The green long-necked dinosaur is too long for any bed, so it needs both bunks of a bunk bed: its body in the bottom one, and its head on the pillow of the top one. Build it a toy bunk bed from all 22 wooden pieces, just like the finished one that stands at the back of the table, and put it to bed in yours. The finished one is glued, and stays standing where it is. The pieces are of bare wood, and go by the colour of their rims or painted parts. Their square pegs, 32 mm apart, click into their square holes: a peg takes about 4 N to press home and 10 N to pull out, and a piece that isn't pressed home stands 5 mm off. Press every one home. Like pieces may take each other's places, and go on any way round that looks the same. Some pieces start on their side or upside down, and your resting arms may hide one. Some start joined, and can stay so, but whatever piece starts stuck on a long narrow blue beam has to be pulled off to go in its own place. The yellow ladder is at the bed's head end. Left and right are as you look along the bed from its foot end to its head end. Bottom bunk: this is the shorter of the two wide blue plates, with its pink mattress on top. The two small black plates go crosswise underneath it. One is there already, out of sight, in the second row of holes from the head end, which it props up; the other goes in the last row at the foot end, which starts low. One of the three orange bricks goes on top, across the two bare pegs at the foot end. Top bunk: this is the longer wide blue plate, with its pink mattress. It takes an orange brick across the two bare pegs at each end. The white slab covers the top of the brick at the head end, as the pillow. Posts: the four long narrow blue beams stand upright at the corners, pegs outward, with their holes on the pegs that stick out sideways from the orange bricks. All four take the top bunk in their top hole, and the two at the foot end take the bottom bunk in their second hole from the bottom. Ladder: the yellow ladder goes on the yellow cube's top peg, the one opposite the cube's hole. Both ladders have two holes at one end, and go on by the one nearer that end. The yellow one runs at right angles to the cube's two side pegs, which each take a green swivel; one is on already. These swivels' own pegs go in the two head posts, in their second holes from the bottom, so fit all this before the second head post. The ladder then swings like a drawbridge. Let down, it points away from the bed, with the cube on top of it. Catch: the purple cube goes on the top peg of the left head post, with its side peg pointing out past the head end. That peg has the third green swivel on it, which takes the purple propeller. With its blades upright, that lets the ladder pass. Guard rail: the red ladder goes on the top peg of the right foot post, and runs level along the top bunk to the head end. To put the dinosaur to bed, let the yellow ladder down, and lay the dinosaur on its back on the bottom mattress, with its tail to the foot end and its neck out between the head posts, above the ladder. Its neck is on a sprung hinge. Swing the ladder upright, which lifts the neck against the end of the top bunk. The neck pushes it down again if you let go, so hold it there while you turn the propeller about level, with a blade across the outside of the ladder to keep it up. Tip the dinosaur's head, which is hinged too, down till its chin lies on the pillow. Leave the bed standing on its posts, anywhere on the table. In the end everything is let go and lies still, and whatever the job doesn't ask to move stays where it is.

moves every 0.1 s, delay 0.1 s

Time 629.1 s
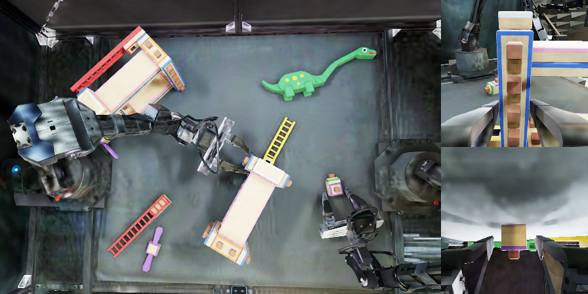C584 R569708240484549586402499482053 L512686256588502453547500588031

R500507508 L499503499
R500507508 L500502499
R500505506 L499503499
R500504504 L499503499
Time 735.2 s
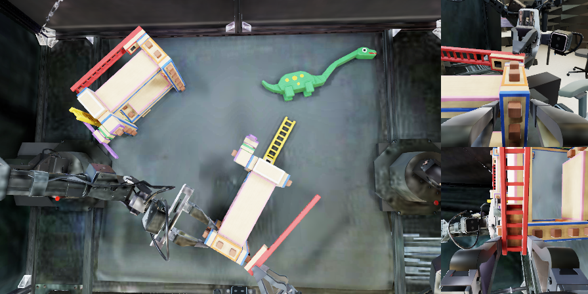C584 R512668201427519566516598490031 L488672215587508451549499587031

R497497500
R498498501
R499498501
hold
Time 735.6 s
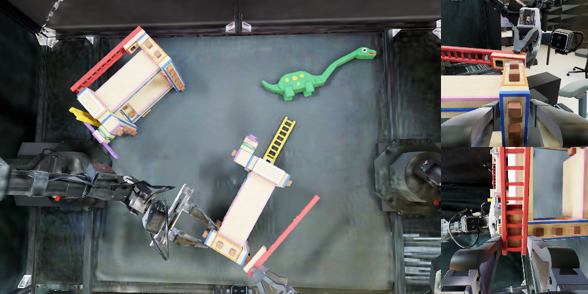C584 R512668200427519566516598489031 L488672215587508451549499587031

R500500503
R500503505
R501504507
R501506509
R502508510
R502508512
R502506512
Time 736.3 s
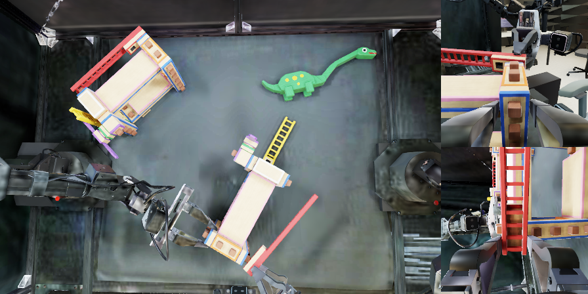C584 R512669200426518564515598490031 L488672215587508451549499587031

R502505511
R502505511
R502505511500503499490
R502505511500503499490
R501505511500503499490
R501505510
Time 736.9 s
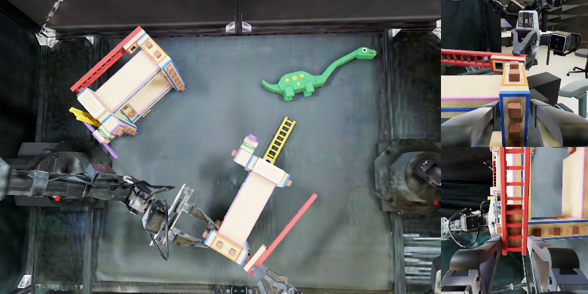C584 R512669201425518564515598490031 L488672215587508451549499587031

R501504510
R501504509
R501504510
R503505509
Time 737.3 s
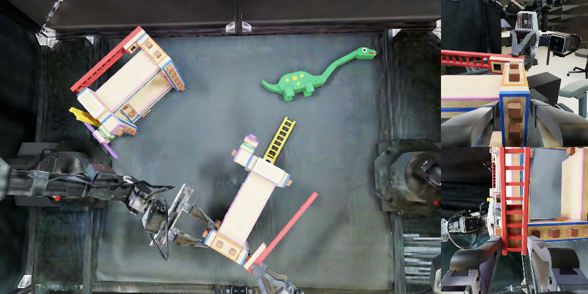C584 R512669201426518565515598490031 L488672215587508451549499587031

R503506509
R504506509
R503505510
R504506510500503498490
